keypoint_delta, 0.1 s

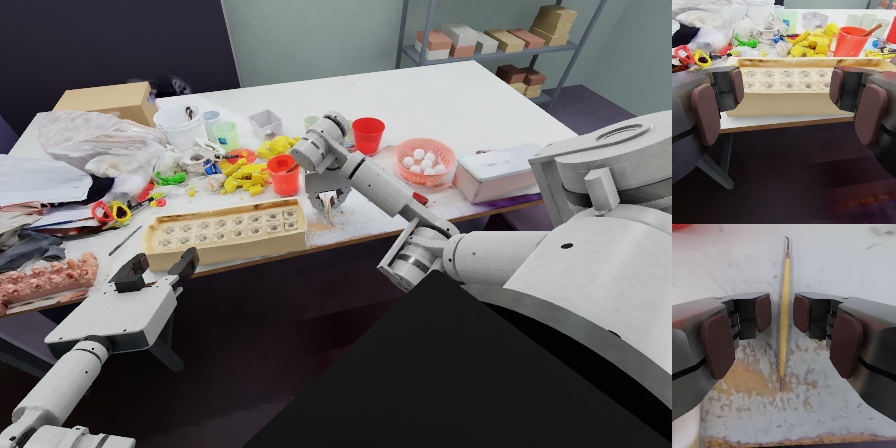R -38 790 804, -7 92 37, 98 0 20, 32. L -402 612 447, -10 42 90, 99 0 11, 102. Base. Head -42 48. Camera 804, -1 74 67, 100 1 0

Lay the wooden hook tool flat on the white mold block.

R500501500 L500500500 B500500500
